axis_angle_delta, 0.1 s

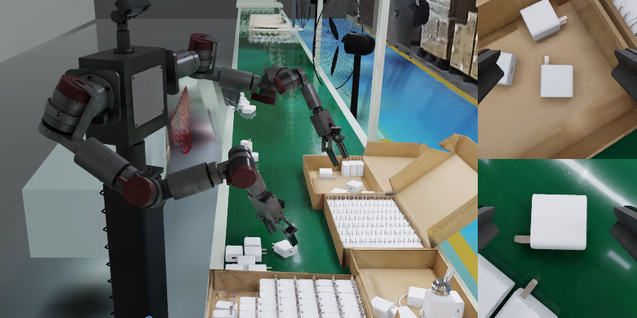R 546 -145 48, 25 42 -87, 85 -53 -1, 82. L 630 313 144, 49 -9 -86, -17 -98 0, 81. Camera 941 -1613 857, -32 88 -34, 94 35 0

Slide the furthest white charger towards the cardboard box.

right position: 0.2 0.3 -0.5; rotation: -0.88 0.44 -0.20 2.3
left position: -0.1 0.1 -0.3; rotation: 0.68 0.73 -0.05 0.3; gripper: 8.2
